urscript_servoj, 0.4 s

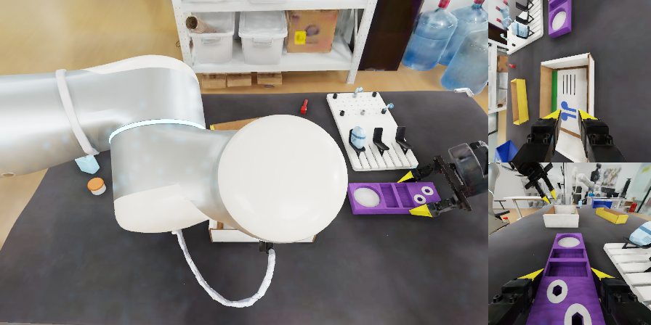R joints -60 -49 59 103 -39 35 -75, 576 -329 20, 1 81 -59, 100 0 0, 70. L joints 11 -53 -44 113 99 11 9, 499 4 90, 48 -2 -88, -87 1 -48, 26. Camera 173 35 595, 67 0 -75, -1 -100 -1
servoj([-1.0543, -0.8560, 1.0275, 1.8030, -0.6851, 0.6099, -1.3136]) # right
rq_move(44) # right
servoj([0.1838, -0.9202, -0.7748, 1.9705, 1.7276, 0.1935, 0.1564]) # left
rq_move(177) # left

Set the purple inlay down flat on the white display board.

servoj([-1.0524, -0.8649, 1.0234, 1.7953, -0.6844, 0.6019, -1.3194]) # right
rq_move(6) # right
rq_move(175) # left
